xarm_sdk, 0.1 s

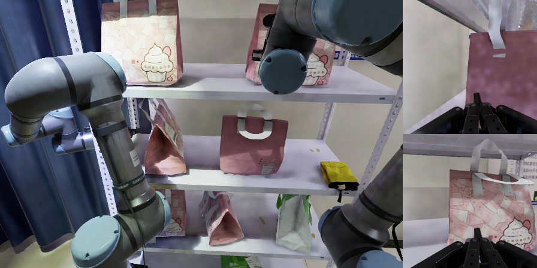R 364 -89 861, 99 -10 -4, -10 -100 0, 0. L 518 431 497, 55 -84 0, -84 -55 0, 0. Camera -349 10 966, 87 14 -47, 16 -99 0
right.set_servo_cartesian([363.7, -88.9, 861.4, -173.8, -87.5, -11.8])
right.set_gripper_position(3)
left.set_servo_cartesian([518.1, 430.9, 496.7, 16.4, -89.9, 106.6])
left.set_gripper_position(4)

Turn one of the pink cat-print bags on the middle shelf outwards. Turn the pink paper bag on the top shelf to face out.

right.set_servo_cartesian([361.5, -79.0, 863.2, -166.6, -88.3, -18.5])
right.set_gripper_position(1)
left.set_servo_cartesian([518.0, 430.9, 496.8, 22.0, -89.9, 101.1])
left.set_gripper_position(0)
